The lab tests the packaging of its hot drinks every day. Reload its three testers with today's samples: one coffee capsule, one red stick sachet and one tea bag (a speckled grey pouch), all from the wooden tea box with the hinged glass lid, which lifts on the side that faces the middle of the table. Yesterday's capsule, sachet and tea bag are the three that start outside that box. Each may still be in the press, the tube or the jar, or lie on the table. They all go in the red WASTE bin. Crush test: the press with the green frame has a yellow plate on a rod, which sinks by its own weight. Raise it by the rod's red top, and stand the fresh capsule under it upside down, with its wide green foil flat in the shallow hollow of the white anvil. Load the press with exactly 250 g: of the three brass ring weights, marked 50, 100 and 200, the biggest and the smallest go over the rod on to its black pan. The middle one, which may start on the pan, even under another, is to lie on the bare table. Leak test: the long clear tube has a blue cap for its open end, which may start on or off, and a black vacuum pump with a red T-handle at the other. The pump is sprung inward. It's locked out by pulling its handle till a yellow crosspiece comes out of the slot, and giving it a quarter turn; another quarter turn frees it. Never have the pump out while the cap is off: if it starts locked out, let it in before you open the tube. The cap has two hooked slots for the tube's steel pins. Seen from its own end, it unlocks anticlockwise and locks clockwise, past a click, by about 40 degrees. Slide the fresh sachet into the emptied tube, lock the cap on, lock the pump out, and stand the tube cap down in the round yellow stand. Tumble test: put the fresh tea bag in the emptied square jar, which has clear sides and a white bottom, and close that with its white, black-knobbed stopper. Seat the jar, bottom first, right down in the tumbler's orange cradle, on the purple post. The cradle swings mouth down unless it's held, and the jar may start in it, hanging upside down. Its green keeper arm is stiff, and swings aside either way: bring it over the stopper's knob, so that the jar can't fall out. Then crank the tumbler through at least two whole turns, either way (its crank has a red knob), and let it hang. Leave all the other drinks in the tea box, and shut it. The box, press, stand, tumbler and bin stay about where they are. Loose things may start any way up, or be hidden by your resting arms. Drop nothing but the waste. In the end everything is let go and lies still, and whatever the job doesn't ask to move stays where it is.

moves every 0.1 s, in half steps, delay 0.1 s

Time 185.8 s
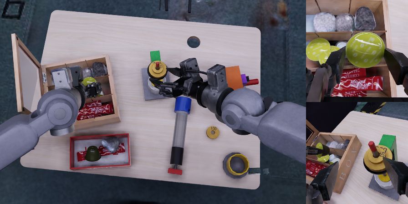C573 R500740346433555550573535559067e613650263 L448761348506584553598486511052e368693255

R490510481476514526500e515538485 L540492473524518478490
R488508481476514526500 L542492473522518478490
R491510483474516524500 L540494473522518480490
R491510483474516524500 L540494473524518480490
R490508481476514526500 L540498471522518480490
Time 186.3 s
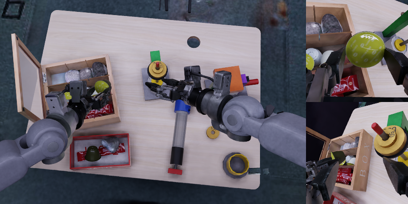C573 R497742341428550547568563538067e616657260 L459756344532565569593466489052e361689242

R490510481476516526500 L540498473522518480490
R492512481476516524500 L538498475524518480490
R490510479476514526500e511538483 L534500475522518480490
R490510481476516526500e511540481 L532502477522518480490
R490512479474516524500 L533498481524516480490
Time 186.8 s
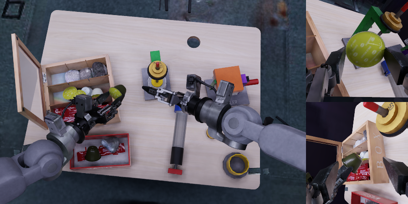C573 R493744336423543547554583513067e617664258 L471753338555539574581454464052e359688236

R488510479474514524500 L532502479522516480490
R493508483478514522500 L531502481519514482490
R497508488485510515500 L517506489511508489490
R495508486485510517500e506536479 L513504493509506493490
R495506486482512520500e508544475 L511500493509506493490
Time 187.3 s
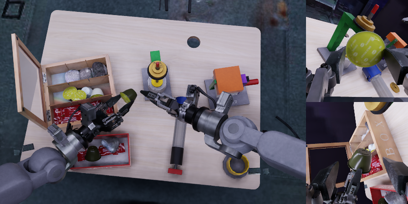C573 R490745331420537548538592491067e618671255 L479751335568516571568450446052e361695235

R497508486483510515500 L509502493506506496490e507520491
R495506490487508513500 L502504496e503514490
R495504492489508513500 L498502500
R497508490489508511500e504534478
R497506490489506511500e504538474
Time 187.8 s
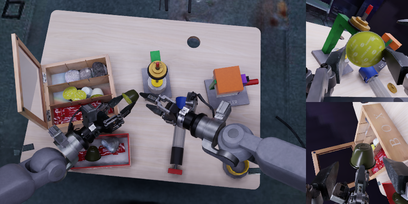C573 R488746329419533550524594477067e619677252 L480751334570512570565450443052e363698234

R497506492487506511500
R500506494487508511500
R500504496495504506500
R502504498e501516488
Re501512488
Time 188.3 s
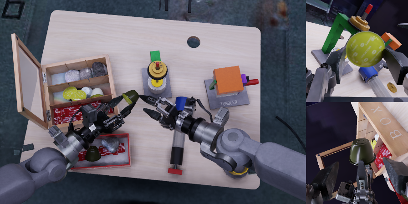C573 R487746327419530550515594469067e620683249 L480751334571512570565450443052e363698234

R506502502
R504502502
R504502502
R504502502
R504504502
R504504500
R502502502
R502502502
R504502502
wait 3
R487510511500502498500
R471518518
R471514510
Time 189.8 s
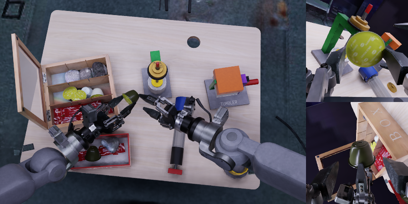C573 R486748328419530551515594469067e619685248 L480751334571512570565450442052e363698234

R479512510500502498500e486542495
R481512514e485548489
R479506514
R487506511
R491506509
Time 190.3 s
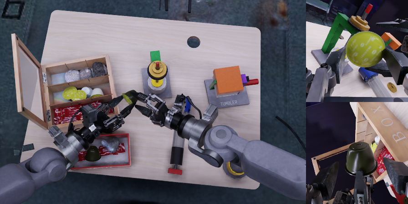C573 R480750331420531551516594468067e615693250 L480751334571512570565450442052e363698234

R489506509e489532491
R487506509e487538487
R487504509
R489506507
R492504505
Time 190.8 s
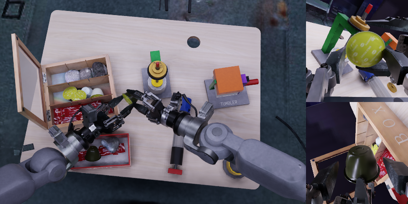C573 R477751333420531552516594468067e612698249 L480751334571512570565450442052e363698234

R496502502500500500460e495520488
R500502500500500500460e497518488
R500500500500500502460
R498498500500500500460
R498498500500500500460
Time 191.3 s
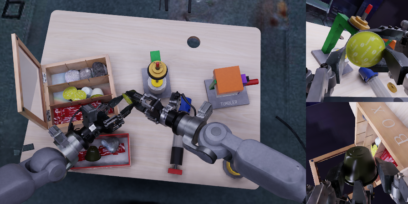C573 R477752333420531551516593468046e611701248 L480751334571512570565451442052e363698234

R498498500500500500460
hold
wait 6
L500500500500500500514
L500500500500500500514
L500500500500500500512
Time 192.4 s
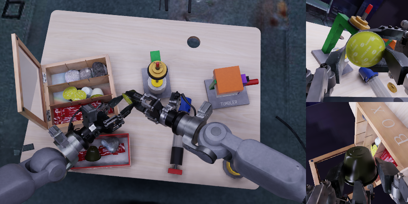C573 R477752333420531551516593468046e611701248 L480751334571512570565450442057e363697234

hold
hold
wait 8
R506506498505502494490 L485496483
R509510493509504485490 L467494469
R509514481514504477490 L468496471500500502474
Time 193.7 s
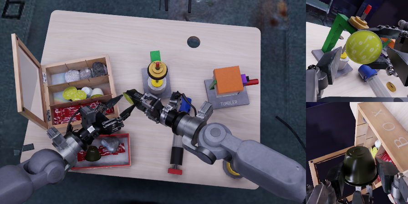C573 R478753334422533554519594471046e611701248 L478750332571511570565450442065e362696233

R510514479518504470490e503504490 L478494478500500506474
R512518475518504468490e501508492 L491494487500500504482
R510516475518506470490 L498496494500500500495
R510518473518506470490
R508518471518504470490
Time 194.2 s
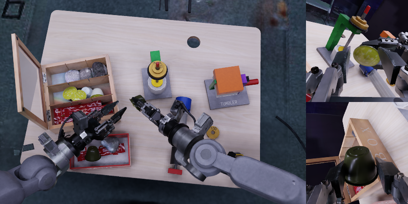C573 R483758330437543565544588484046e612701248 L474749328570513570566452442041e359690231

R506518475518504470490 Le501508490
R506518479518506468490 Le501508490
R505516486518506468490
R503516490518504470490e473530510
R506516500518504470490e470538502
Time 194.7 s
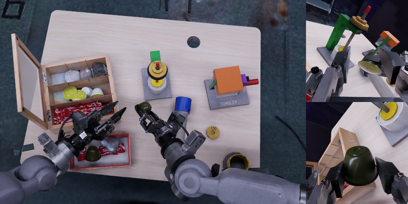C573 R488763328456546577568573495046e607702252 L474749328570513570566452443040e359691230

R510522505516506471490
R509518513518506468490 L517492517503502512500
R509518517518506468490e459538509 L533484535508504521500
R507516517516506471490e462544497 L544466551512504523500
R511522515514508473490 L546468552510504527500
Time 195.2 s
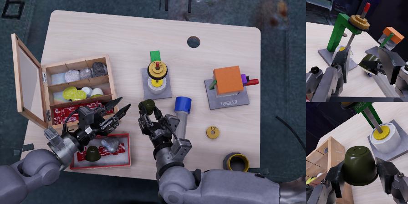C573 R492767332473542587586551502046e599710255 L478749332570519569570461440040e360693232

R503514510511504481490 L537470539508502519500
R505514510511504481490 L537468541510502519500e520528526
R509514515514506475490e469534492 L542474547508504525500e527534536
R505514510510504479490e475534484 L535468541509504517500
R507516507507504483490 L529472536509502515500
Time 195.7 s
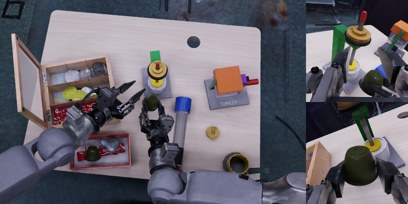C573 R495770336486535593595531502046e592716256 L488743343567529568574481436040e365700241

R509512511509504483490 L525484532506502520500
R505510510509504485490 L526480530505502516500
R502510506507504487490e481526484 L520482526505502512500
R500506502505502492490e488524477 L513492515502500506500
R504510504505502490490 L507494515502500506500
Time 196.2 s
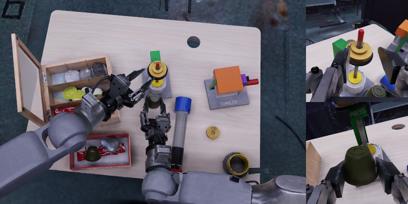C573 R498772339494529595598518501046e587721254 L494739350564535569575494434040e370703249

R505508508507502487490 L509498513503500508500
R505508508507504487490 L509492513502500506500
R502508506505504490490e484526477 L509496509502502506500
R500508504505502490490e485528469 L505496512502500506500
R504510500 L503498508
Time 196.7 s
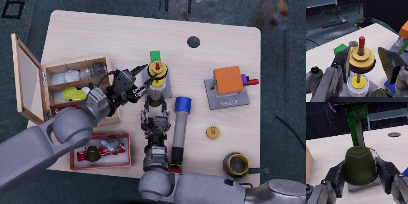C573 R499773341498523597600508500046e584725252 L497738353562537569574500433040e372704252

R502506502504502494490 L500498504
R503502508505502490490
R502506506503502490490e486522473
Re492520473
R502506496
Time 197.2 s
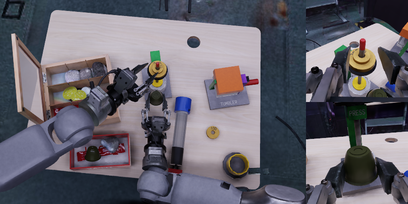C573 R500774342501520598600500499046e581728248 L497738353562537569574500433040e373704253

hold
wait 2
L509506509
L513510517
L515510517
L509506511
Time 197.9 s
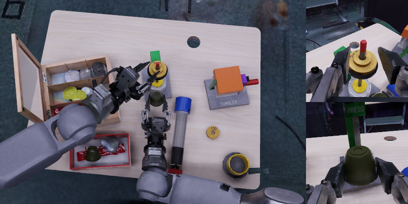C573 R500775342502520598600501498046e581729247 L499739355562537569575500433040e375705255

L509506507
L509504507
L509504507
L509504509
L509506509
